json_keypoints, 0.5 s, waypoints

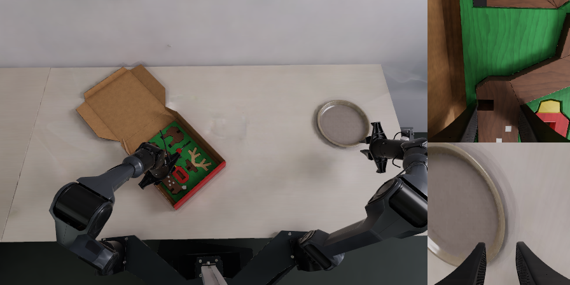R 329 -544 81, 42 7 -91, -90 -12 -42, 26. L 256 159 26, 0 0 -100, 66 -75 0, 35. Camera 7 -11 956, 37 -1 -93, -2 -100 0
{"right": {"points": [279.3, -552.5, 189.6, 350.2, -541.5, 90.6, 308.8, -547.2, 71.1]}, "left": {"points": [256.0, 158.7, 145.6, 273.8, 137.8, 25.6, 237.4, 179.3, 25.6]}}

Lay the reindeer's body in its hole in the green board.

{"right": {"points": [279.4, -552.4, 189.6, 350.0, -541.5, 90.5, 309.1, -547.1, 71.2]}, "left": {"points": [254.8, 159.0, 147.0, 277.9, 132.3, 27.0, 231.5, 185.1, 26.9]}}
